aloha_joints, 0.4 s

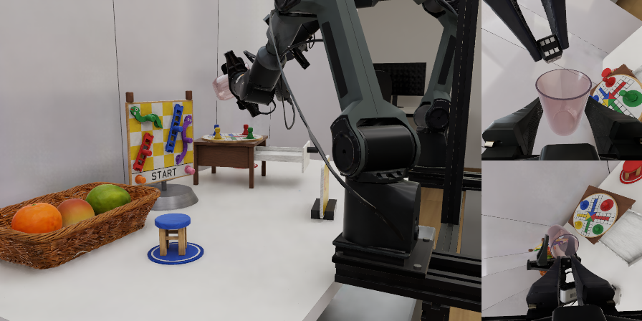R joints 25 80 -71 0 38 67, 372 -135 324, 65 34 -68, -39 -62 -68, 17. L joints -39 122 -74 13 -46 55, 439 -105 275, 66 -75 5, -29 -31 -91, 66. Camera -123 877 282, 48 -86 -18, -87 -49 0
[-0.684, 2.129, -1.297, 0.236, -0.800, 0.958, 0.66, 0.431, 1.388, -1.233, -0.006, 0.655, 1.172, 0.17]

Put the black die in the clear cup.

[-0.684, 2.129, -1.297, 0.236, -0.800, 0.958, 0.62, 0.430, 1.406, -1.233, -0.015, 0.635, 1.176, 0.13]
